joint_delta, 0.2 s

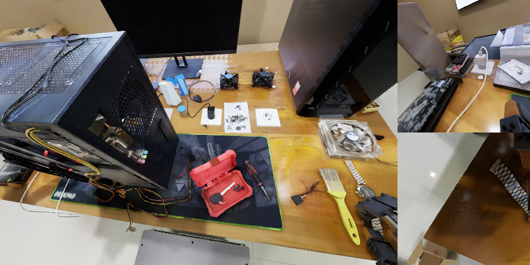R joints 108 -16 -20 107 -90 -95 -48, 330 -499 22, 18 -7 -98, -98 12 -19, 18, tips -96 -81 142, -89 -103 142, -58 -111 139, -37 -90 42, -19 -109 34. L joints -62 -59 -140 114 -111 -59 -65, 510 471 113, 53 48 -70, 82 -51 27, 97, tips -95 63 158, -137 165 150, -113 186 147, -37 90 43, -19 109 34. Camera 283 -124 499, 51 17 -84, 12 -98 -12

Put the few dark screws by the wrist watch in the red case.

R501524513542492511478499i501500501r500500501l500500500 L500500500500500500500499t500500500i500500500m500500500r500500500l500500500
